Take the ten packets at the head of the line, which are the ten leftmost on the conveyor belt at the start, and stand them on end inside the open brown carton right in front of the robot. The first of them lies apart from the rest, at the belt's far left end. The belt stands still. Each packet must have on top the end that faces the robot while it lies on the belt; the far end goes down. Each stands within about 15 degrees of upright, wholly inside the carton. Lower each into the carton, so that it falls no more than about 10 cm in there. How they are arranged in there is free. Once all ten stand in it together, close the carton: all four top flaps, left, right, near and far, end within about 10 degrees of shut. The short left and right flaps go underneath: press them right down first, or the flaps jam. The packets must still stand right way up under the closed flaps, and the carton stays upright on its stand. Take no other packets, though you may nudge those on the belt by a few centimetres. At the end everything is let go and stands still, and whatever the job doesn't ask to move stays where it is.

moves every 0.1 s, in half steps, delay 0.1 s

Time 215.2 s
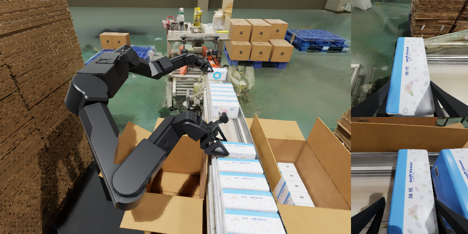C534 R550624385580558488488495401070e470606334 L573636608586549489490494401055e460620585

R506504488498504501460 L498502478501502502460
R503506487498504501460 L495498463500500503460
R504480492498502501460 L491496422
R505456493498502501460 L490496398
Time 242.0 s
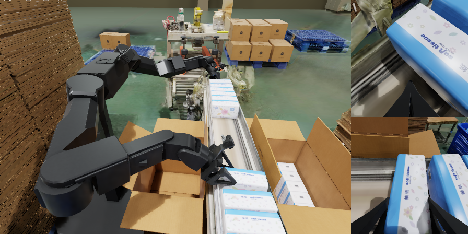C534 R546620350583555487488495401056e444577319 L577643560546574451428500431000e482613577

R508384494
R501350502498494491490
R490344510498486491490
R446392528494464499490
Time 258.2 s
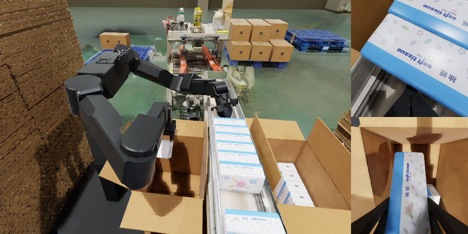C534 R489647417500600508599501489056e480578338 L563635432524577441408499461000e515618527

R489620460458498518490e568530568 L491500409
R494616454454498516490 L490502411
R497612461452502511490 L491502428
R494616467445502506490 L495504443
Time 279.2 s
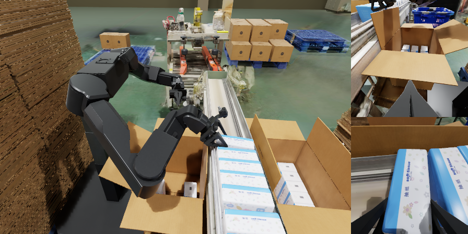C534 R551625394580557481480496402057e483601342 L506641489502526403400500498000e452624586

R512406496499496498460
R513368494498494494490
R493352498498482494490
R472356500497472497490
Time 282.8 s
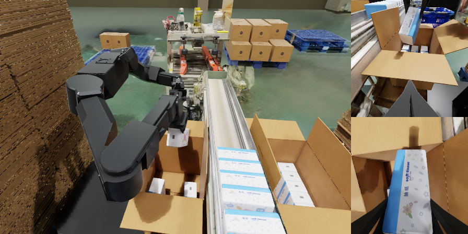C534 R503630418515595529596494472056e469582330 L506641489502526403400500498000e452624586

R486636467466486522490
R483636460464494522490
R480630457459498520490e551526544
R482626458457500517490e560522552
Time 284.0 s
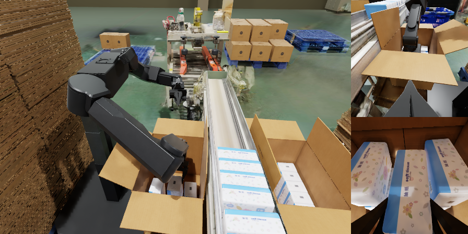C534 R502695399491587452598500482056e498602361 L506641489502526403400500498000e452624586

R486528498
R485518497
R483514498
R483514498
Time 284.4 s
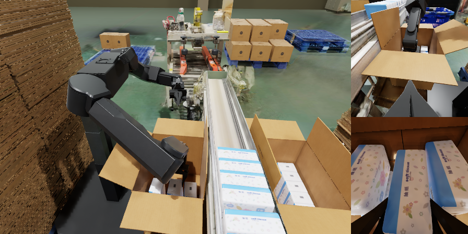C534 R502698398491587452598500481056e498604362 L506641489502526403400500498000e452624586

R487510500
R493506501
hold
hold
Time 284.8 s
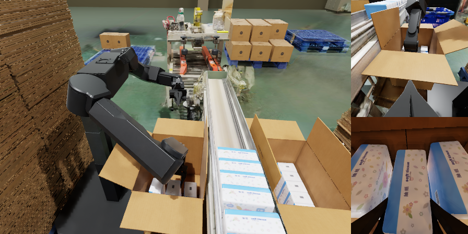C534 R500700398490587452598502482056e498605362 L506641489502526403400500498000e452624586

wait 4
R500498500500500500514
R500498500500500500511
R500480500500500500510
R500464500
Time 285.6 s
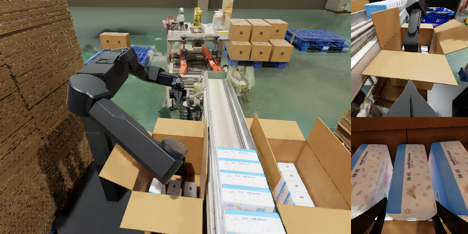C534 R500700398489586451598502482065e498605362 L506641489502526403400500498000e452624586

R504430502506500498500
R508400504512500493500
R521374506538502480500
R520366515557500472500e432388393
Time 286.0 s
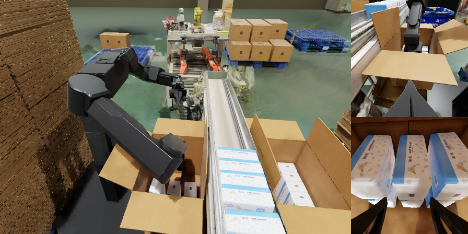C534 R500688399491589456598501482065e495598356 L506641489502526403400500498000e452624586

R517356505555514466505e411394389
R519352505549526465505
R518358509546538465505
R521358501541546465500
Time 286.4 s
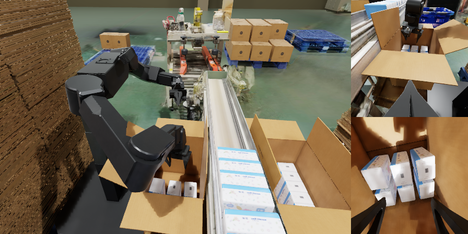C534 R505663399509599490593488465069e480581337 L506641489502526403400500498000e452624586

R521360504539548466505
R522360502536550465500
R527368499534548465505
R533374496532548464500
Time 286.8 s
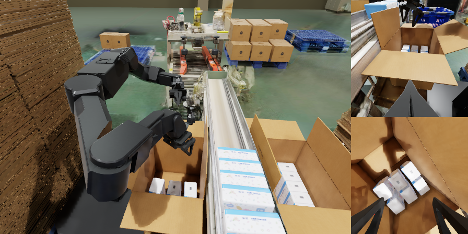C534 R510641399527596506572484432074e465575328 L506641489502526403400500498000e452624586

R547392485530550461507
R556406480527548457506
R572432468522548457500
R585452462519548457500
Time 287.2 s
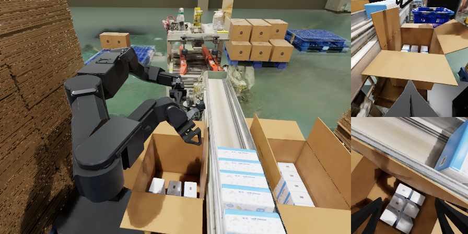C534 R523619394559580508530487406081e461574325 L506641489502526403400500498000e452624586

R591484460515544462500
R600502455511540466500
R581508457508534475500
R560506467506526482500
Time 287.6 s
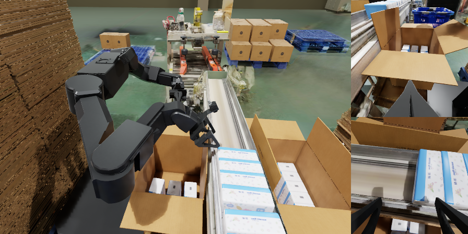C534 R541615386580560494498493400081e466580328 L506641489502526403400500498000e452624586

R529520485502512490500
R507538492
R498534510e505536506
R498520522e518526513
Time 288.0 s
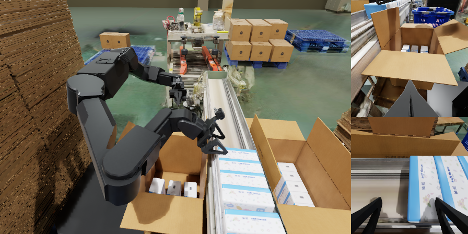C534 R547619383584553488489494401081e470586330 L506641489502526403400500498000e452624586

R499518537
R500518544501496504500
R500516544501496504500
R498512542501496507500
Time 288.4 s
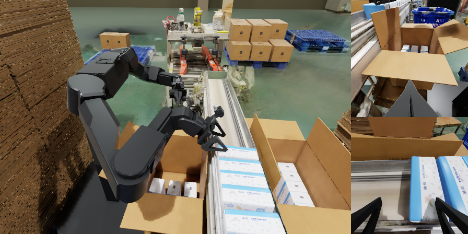C534 R548619386584552486486495401082e474589333 L506641489502526403400500498000e452624586

R498494530499496506500
R499476518498496504500
R469472471500506503500
R437470435500514500500
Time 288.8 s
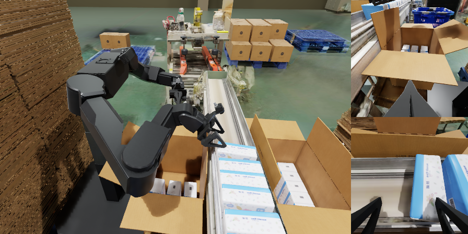C534 R548619391582555487488495401082e479587336 L506641489502526403400500498000e452624586

R446478446500510497500e449492462
R475482479e472502481
R496494511
R496500511
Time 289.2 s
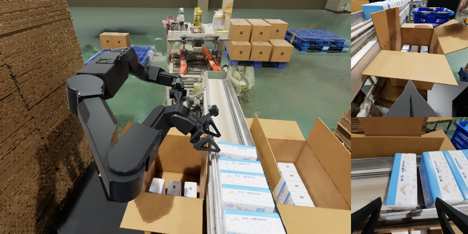C534 R541615381581554480479494402082e472584331 L506641489502526403400500498000e452624586

R495496509
R496496508
R498496507
R498498504
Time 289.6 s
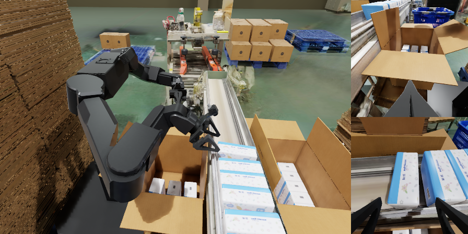C534 R541615382582555481480495402082e472585331 L506641489502526403400500498000e452624586

hold
hold
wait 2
R496502511500498503500
R494502521499496506500
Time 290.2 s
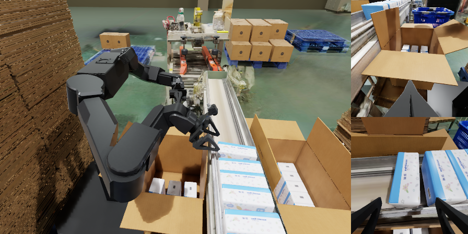C534 R540615383581555482481495402082e472585331 L506641489502526403400500498000e452624586

R501502517
R508502504499502498500
R522514490500510497500
R536526487499510498500e516534513
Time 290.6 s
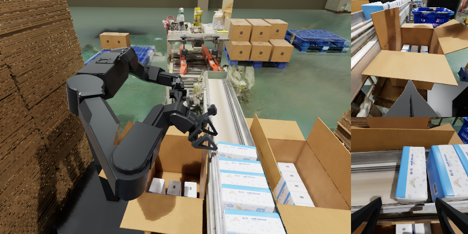C534 R540617386580557483483496402082e474586333 L506641489502526403400500498000e452624586

R543536480498510501500
R545534474498512501500
R543522473500508500490
R538516477500506500490e496532501
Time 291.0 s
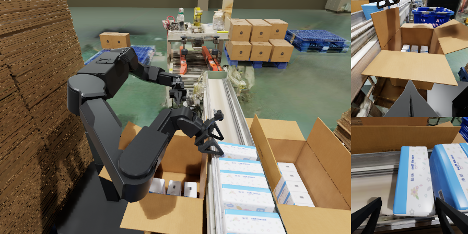C534 R545622385580557480479495402082e476591335 L506641489502526403400500498000e452624586

R524512476500508500495
R515508483
R510500490497504500492
R508500488497502500492
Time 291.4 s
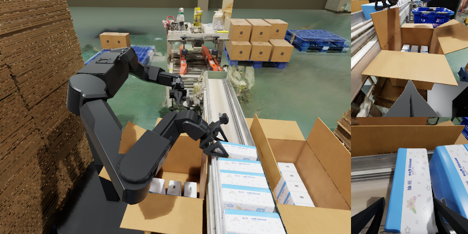C534 R550625384579557480478496402070e476596335 L506641489502526403400500498000e452624586

R508498491499502498460e497510500
R506498488499504498460
R506478488499504498460
R508454491498502501460
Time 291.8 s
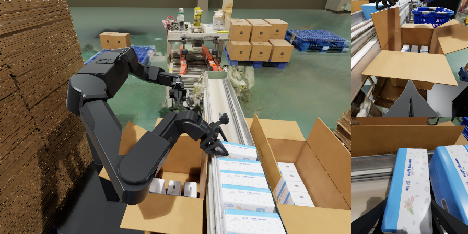C534 R550625384579557480478496402057e476595335 L506641489502526403400500498000e452624586

R511412491499502498460
R514376492498502494490e505430496
R506360501498496494490e499420496
R498364507499492496490
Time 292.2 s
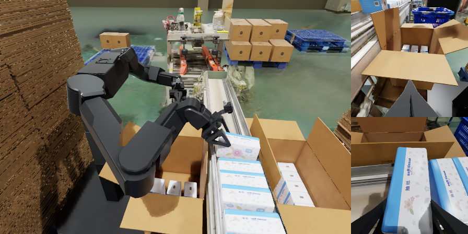C534 R550611384577561480479495402056e477586335 L506641489502526403400500498000e452624586

R463394540497474505490
R431432571496458514490
R408458587495450517490
R407458588495448517490e483446495
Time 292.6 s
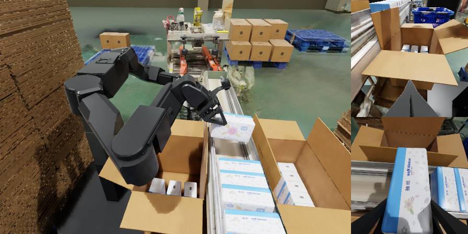C534 R542597394571570495500492400056e476574334 L506641489502526403400500498000e452624586

R409452588496450514490e488438502
R413446580493452511490
R408476587493452523490
R408484593494454525490
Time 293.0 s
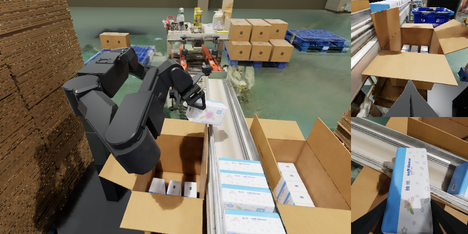C534 R524593412554582516535495407056e475566336 L506641489502526403400500498000e452624586

R415518573488470533490e545454549
R423554552481486541490e545448556
R446584516473504543490
R463598496473516540490
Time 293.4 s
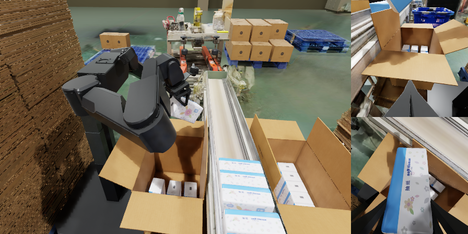C534 R507600425525596516549502413056e484560345 L506641489502526403400500498000e452624586

R480582485480518529490
R489562486486512521490
R497532493493506511490e505494509
R503512497e499486506
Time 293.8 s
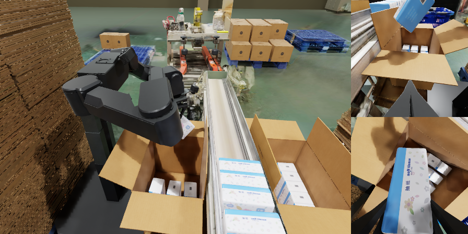C534 R502615423507600503541500409056e490560351 L506641489502526403400500498000e452624586

R509494498
R510488500
R508490501
R508490501
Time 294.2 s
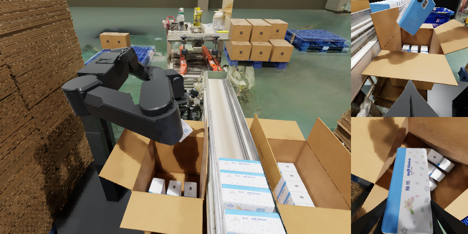C534 R502617423504600501540500408056e491559352 L506641489502526403400500498000e452624586

R506492501
R504496499
R503496500
hold
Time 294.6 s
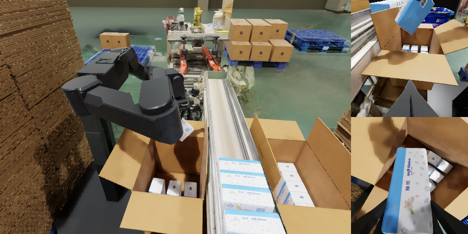C534 R503616423505600501540499408056e490559352 L506641489502526403400500498000e452624586

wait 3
R494524499508508509490
R487548497514514517490
R475596494523526535490
R466624486529536546490e472642446
R463636486533540550490e449656441
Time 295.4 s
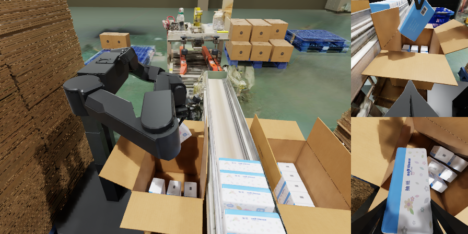C534 R501627424494599513529515405056e490573348 L506641489502526403400500498000e452624586

R471632483532540549490
R470636491526538548490
R468638492516534546490
R473626509498518535490
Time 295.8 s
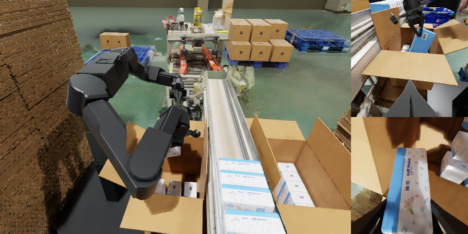C534 R495652423471588537497538408056e481601341 L506641489502526403400500498000e452624586

R477622516479508528490
R478614536475498523490e549564576
R472606545478496520490e544568583
R466610535479498522490
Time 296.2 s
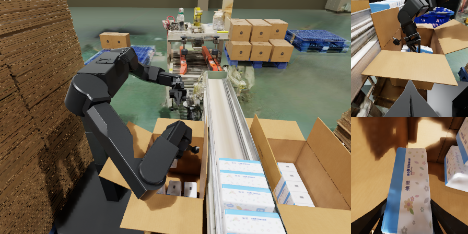C534 R495671426462587531487529405056e483613348 L506641489502526403400500498000e452624586

R470608529479498519490
R479594519486500514490
R479582512492500509490
R479564499495502507490
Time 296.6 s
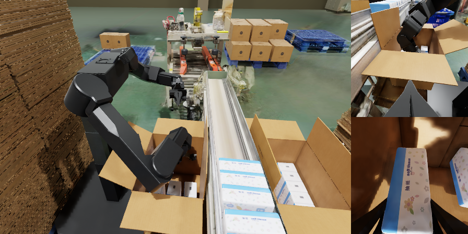C534 R492691433453586520486516402056e489623361 L506641489502526403400500498000e452624586

R479548499498500507490
R478528502
R481516502
R480510504
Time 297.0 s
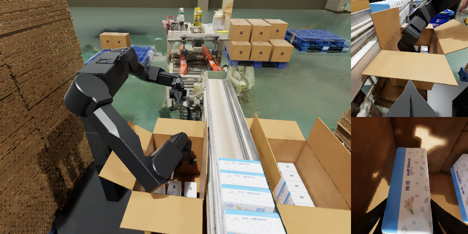C534 R492698433452586520485514402056e488626363 L506641489502526403400500498000e452624586

R480510504
R478510502
R480510501
R483508501
R491502502
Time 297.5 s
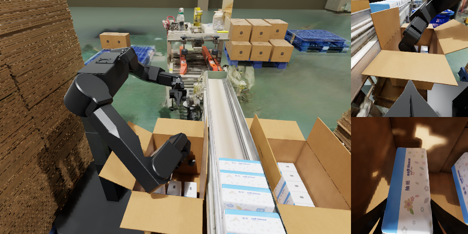C534 R490699433451585519485514402056e488627363 L506641489502526403400500498000e452624586

R497500503
hold
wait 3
R497500500500500500514
R500498500500500500511
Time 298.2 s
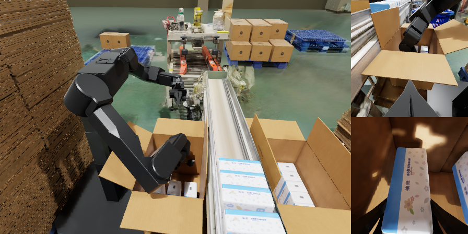C534 R490699433451585519485514402056e488628363 L506641489502526403400500498000e452624586

R499478498500500500510
R500462497
R505422491506500495500
R515392480510500490500
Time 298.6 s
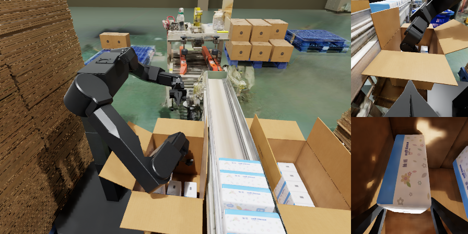C534 R487696433449584519485513402065e487626362 L506641489502526403400500498000e452624586

R534372450518502475500
R535368436526502466500
R530370419521502462500
R534372421513500456500
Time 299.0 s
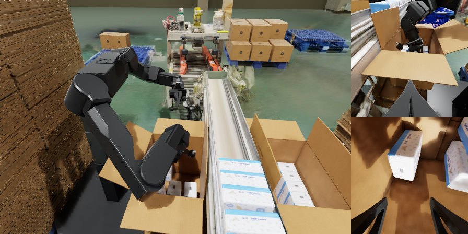C534 R490677426458586528486525404065e483617349 L506641489502526403400500498000e452624586

R539370427506496447506
R539370425499496444506
R540372422495496443508
R541374423494496441505
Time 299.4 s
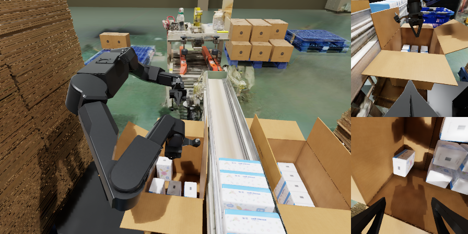C534 R498651409491594532498532405071e468598331 L506641489502526403400500498000e452624586

R543380419491498441505
R547382418488502440500
R563396416485508440507
R579406416483512437506e431474478
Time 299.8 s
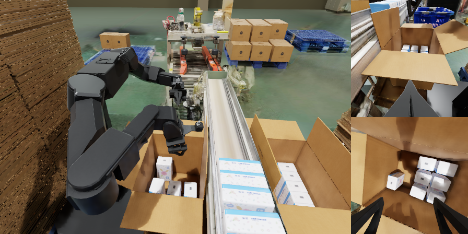C534 R508630394529592525511523403077e453584322 L506641489502526403400500498000e452624586

R594430416481520441500e464494490
R606448417482526443500
R609484422481530454500
R607502426481532461500
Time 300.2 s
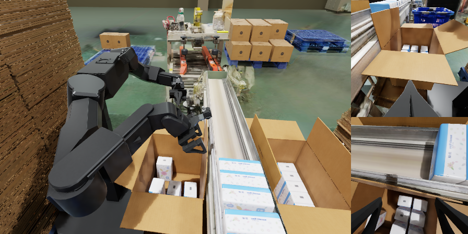C534 R526615381567574510508506400081e447582320 L506641489502526403400500498000e452624586

R588512452487522472500
R565512463491518482500
R530528471495512491500
R508546488
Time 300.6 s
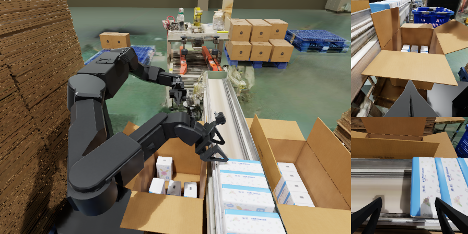C534 R545614370583554490490496401081e454586323 L506641489502526403400500498000e452624586

R495544504
R498520517
R499520534
R500522544499496506500
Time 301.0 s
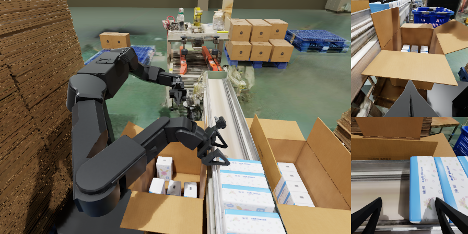C534 R546618370585552486486495401081e457589324 L506641489502526403400500498000e452624586

R498520548499496508500
R496516547501496507500
R496498537501494507500e522500511
R495480522501494507500
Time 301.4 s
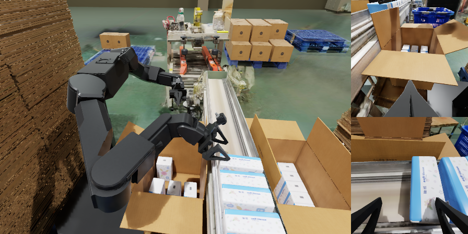C534 R547618376584553485486495401082e463589326 L506641489502526403400500498000e452624586

R466474476501504502500
R436474436502514499500
R447478440499512498500
R477484472499506498500
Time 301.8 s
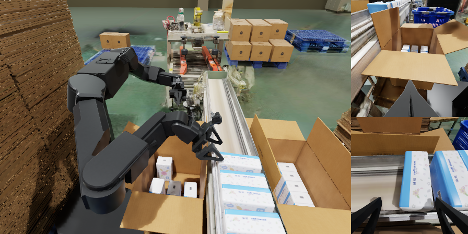C534 R542617373582556484485495401082e460588325 L506641489502526403400500498000e452624586

R499494508
R500492510
R498492504
R498492504
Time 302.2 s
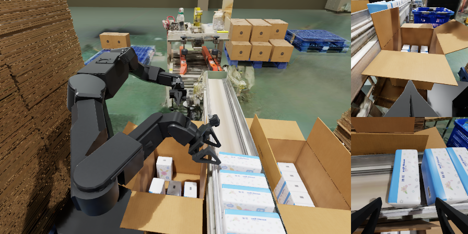C534 R539616369581556481481495402082e456587323 L506641489502526403400500498000e452624586

R500492503
R500494500
hold
R501498507502502499500
R500496513
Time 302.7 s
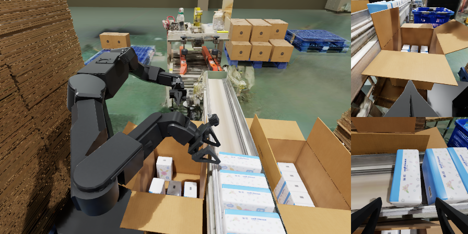C534 R538616369581556481481495402082e456587323 L506641489502526403400500498000e452624586

R507502515
R509508508
R517522496
R527534491
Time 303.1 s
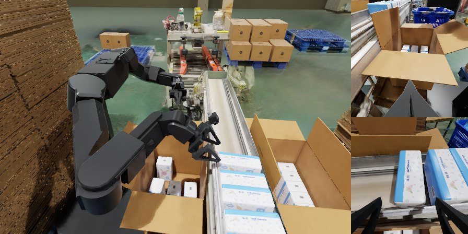C534 R539615371581555482481496402082e458587324 L506641489502526403400500498000e452624586

R534546485500504503500
R538540477500506503500
R538530480500506503490
R532526479500506503490
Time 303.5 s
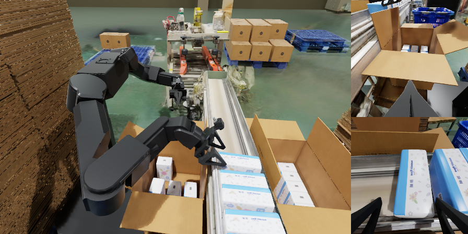C534 R545621371582554483482495402080e460591325 L506641489502526403400500498000e452624586

R521520485501504502495
R510516487
R507510489500504503492
R505508491500504503492
